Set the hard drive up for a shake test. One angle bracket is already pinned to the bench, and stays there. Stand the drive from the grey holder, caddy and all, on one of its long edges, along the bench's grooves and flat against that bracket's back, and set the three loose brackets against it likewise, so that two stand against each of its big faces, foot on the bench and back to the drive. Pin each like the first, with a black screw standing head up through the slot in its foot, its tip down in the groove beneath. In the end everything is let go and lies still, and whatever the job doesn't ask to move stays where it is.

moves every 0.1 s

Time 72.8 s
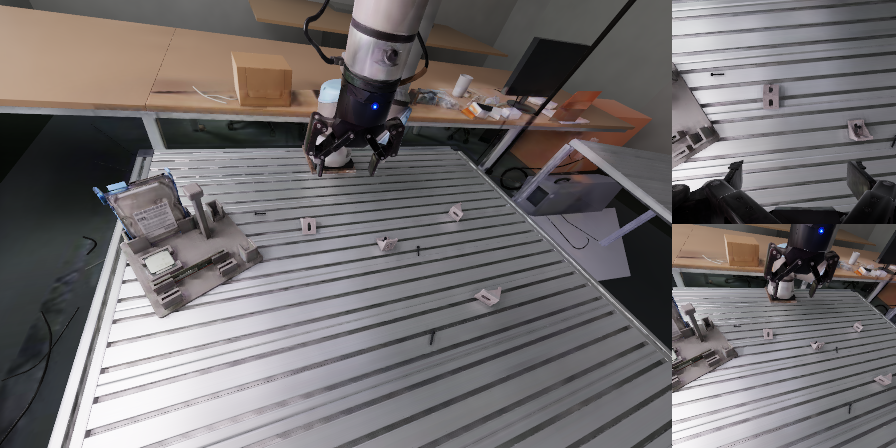C547 R517574345501600508598498521090

R507503503501499501468
R514505506502498502468
R531512513505496503469
R543517518507495504485
R556523524509494506500
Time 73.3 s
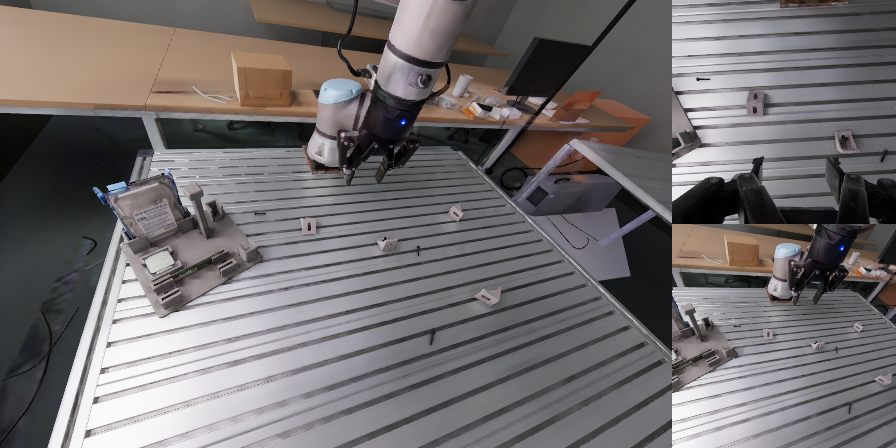C547 R529578350496599515597500526058

R560525525509494507500
R563526526510493507500
R563525527510493506500
R563524527511493506500
R563524526511493506500
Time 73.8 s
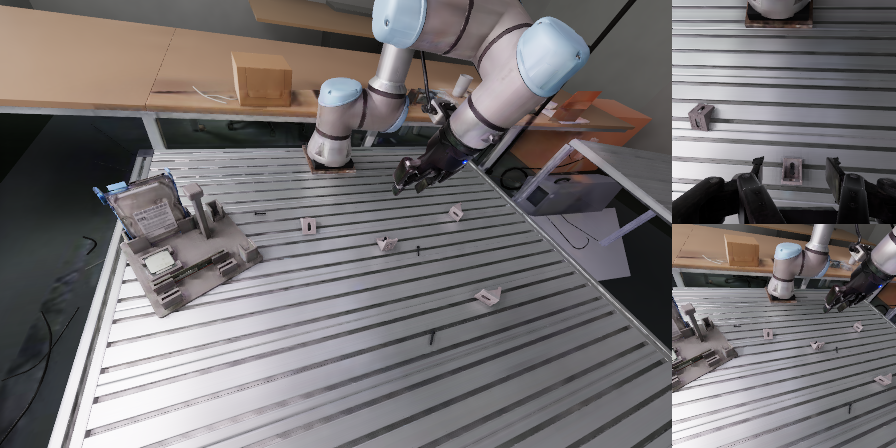C547 R554588361485595528593505535058

R563524525511493506500
R563524526511493505500
R563524526511494505500
R563525526511494505500
R564525526511494505500
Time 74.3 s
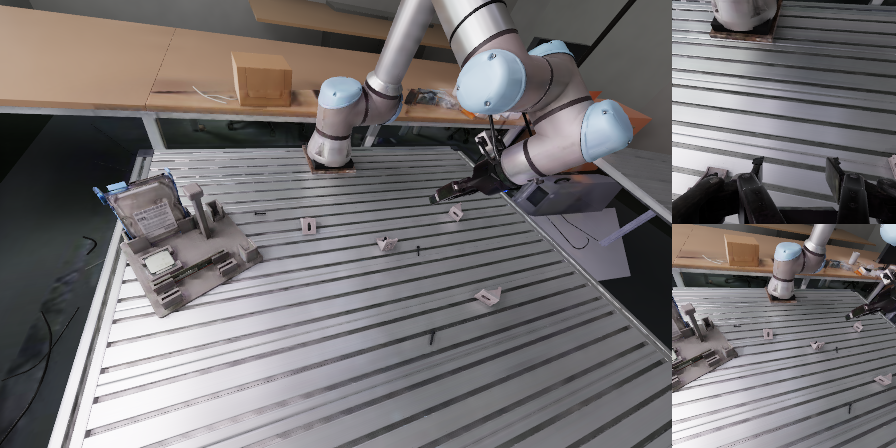C547 R586601373472586543588505547058

R563525526511494505500
R563524526512494504500
R563524526512494504500
R559523524511495504500
R555522523510495504500
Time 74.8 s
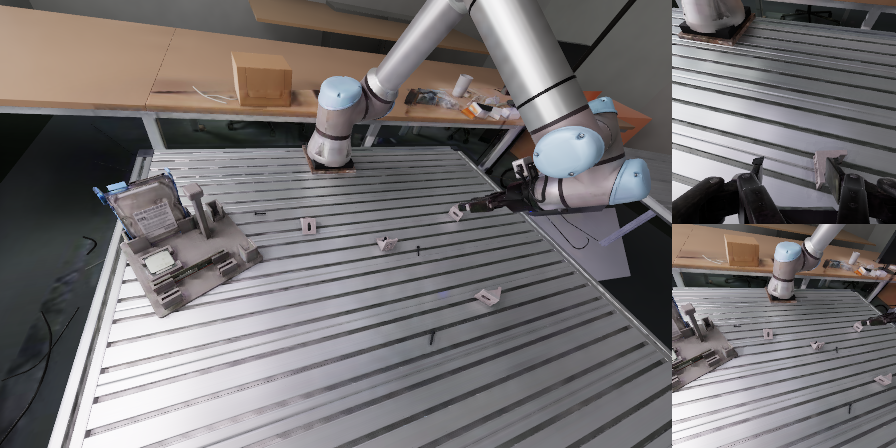C547 R612610384463576553583502555058

R539516517508497503500
R527511512506498502500
R512505505
R506502502
hold
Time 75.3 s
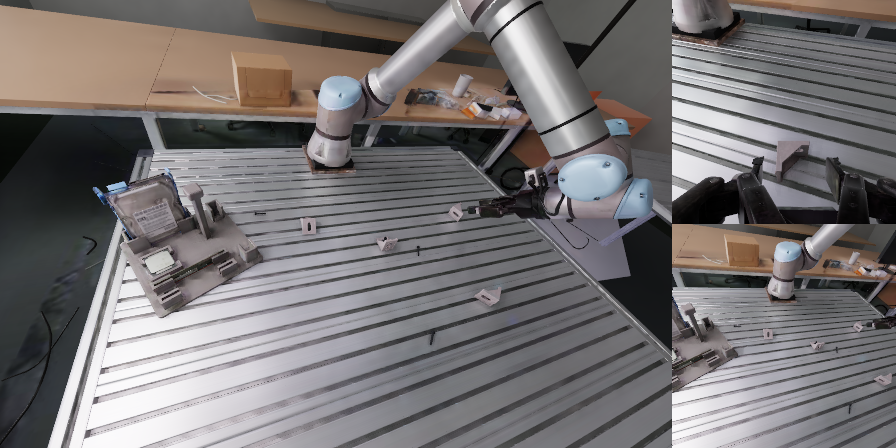C547 R624615389459570558582500558058

hold
R498506503
R496511506
R491521513
R489527517500501499500
R489526517
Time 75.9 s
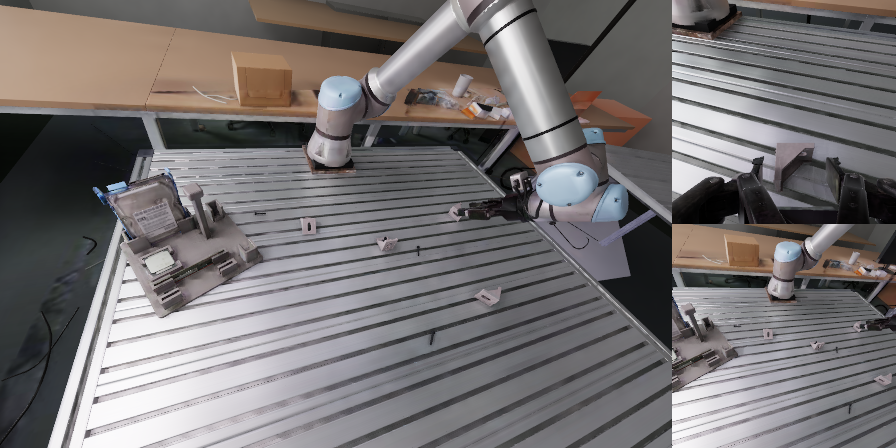C547 R621623393459570558582500557058

R491520514
R494511509
R496507506
R499501502499500500460
R499500501499500500460
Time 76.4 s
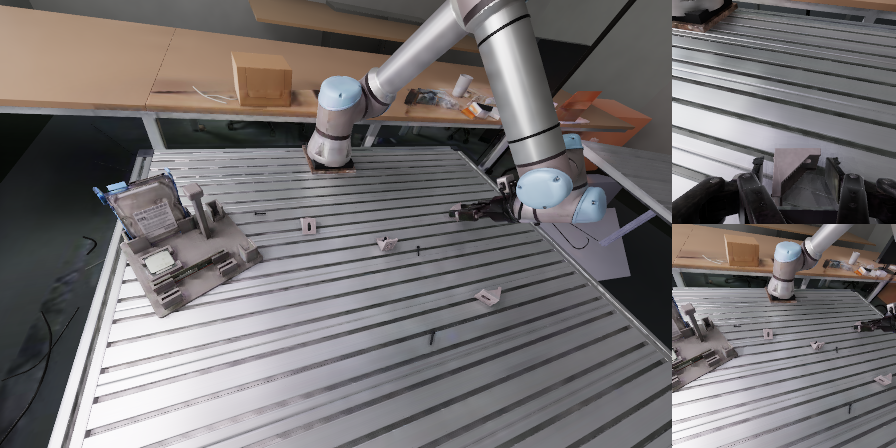C547 R618628396460571558582500557049

R500499501499500500460
R500499500500500500460
R500499500500500500460
R500499500500500500460
hold
